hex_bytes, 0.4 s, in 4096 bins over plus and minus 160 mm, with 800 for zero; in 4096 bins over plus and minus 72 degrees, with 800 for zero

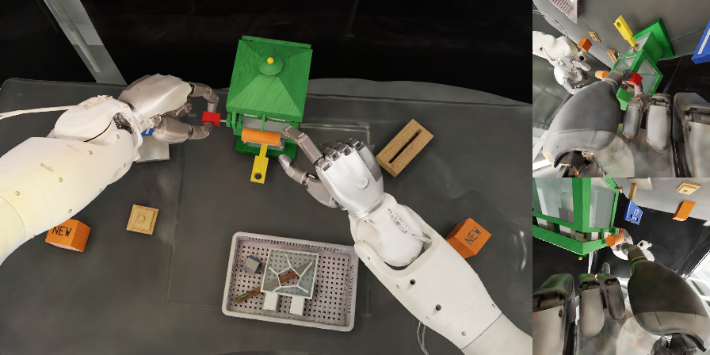R 36 734 288, -71 30 64, -7 87 -50, 42, tips -52 -68 200, -49 -120 200, -25 -77 96, -5 -80 91, 13 -87 82. L -96 770 352, 59 81 2, 7 -7 99, 14, tips -42 83 193, -42 106 193, -25 77 98, -4 79 93, 14 85 83. Camera 950, 0 95 30, 100 0 0

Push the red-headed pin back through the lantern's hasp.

80080080080080080087A8008008008008008008008008008008008008008008007C67FB824800800800FFF800800800800800800800800800800800800800800800
